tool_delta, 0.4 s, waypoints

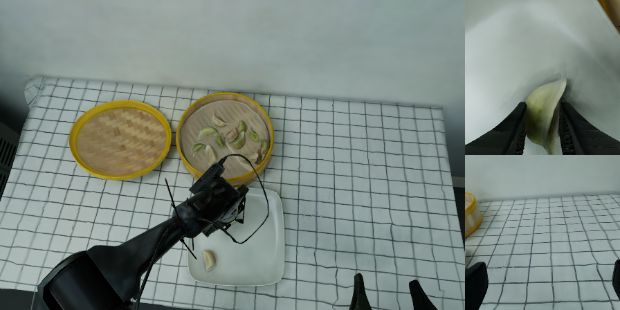R 289 618 -14, 7 26 96, 99 6 -9, 99. L -19 748 142, 2 100 3, 68 -4 73, 23. Camera 773, -1 93 38, 100 1 0

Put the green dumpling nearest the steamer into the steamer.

R500500500 L505511421493503527494
